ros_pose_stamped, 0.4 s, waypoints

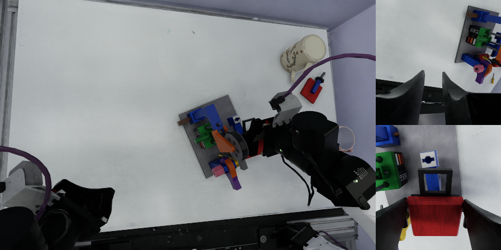R 339 -123 153, 53 18 -83, 24 -97 -6, 72. L 216 261 229, 58 -22 -79, 47 -70 54, 23. Camera 297 199 700, 12 -23 -97, -2 -97 23
right_pose: {position: {x: 0.3387, y: -0.1230, z: 0.1525}, orientation: {x: -0.950, y: -0.109, z: -0.286, w: 0.064}}
right_gripper: {position: 0.0719}
left_pose: {position: {x: 0.2161, y: 0.2606, z: 0.2291}, orientation: {x: 0.888, y: 0.324, z: 0.248, w: 0.213}}
left_gripper: {position: 0.0230}

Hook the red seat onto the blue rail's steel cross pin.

right_pose: {position: {x: 0.3358, y: -0.1218, z: 0.1345}, orientation: {x: -0.957, y: -0.102, z: -0.265, w: 0.057}}
right_gripper: {position: 0.0316}
left_pose: {position: {x: 0.2161, y: 0.2601, z: 0.2291}, orientation: {x: 0.888, y: 0.323, z: 0.247, w: 0.213}}
left_gripper: {position: 0.0234}
